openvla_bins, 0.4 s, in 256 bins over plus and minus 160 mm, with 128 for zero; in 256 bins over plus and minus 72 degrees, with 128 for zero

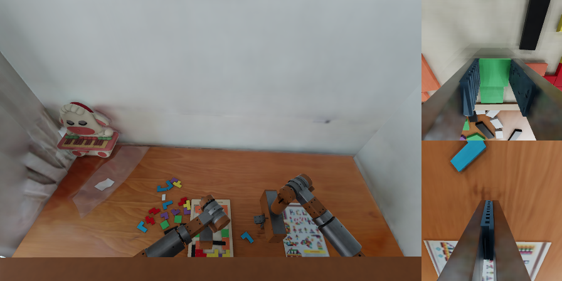R 213 342 800, -3 65 76, 0 -76 65, 0. L -19 372 814, -3 66 75, -1 75 -66, 28. Base. Camera 885, 0 -66 -75

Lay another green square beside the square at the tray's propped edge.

128 128 128 128 128 128 0 128 129 131 128 128 128 47 128 128 128
